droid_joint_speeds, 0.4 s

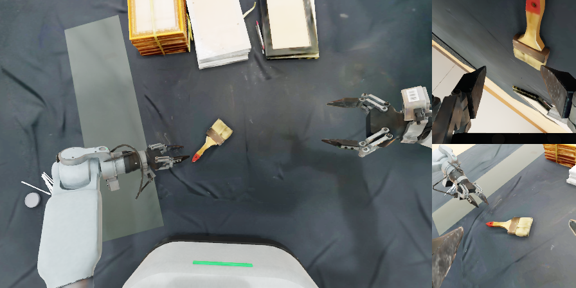R joints -2 17 -73 81 72 14 -57, 400 -233 309, 18 90 -41, 90 -32 -31, 101. L joints 68 -81 -48 -73 -161 -23 -84, 341 135 102, 20 -83 -52, 62 52 -58, 55. Camera 302 -1 701, 11 4 -99, 1 -100 -4

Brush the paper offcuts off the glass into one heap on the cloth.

[0.00, 0.00, 0.00, 0.00, 0.00, 0.00, 0.00, 0.00, 0.11, 0.11, -0.01, -0.46, -0.07, -0.36, -0.15, 0.45]
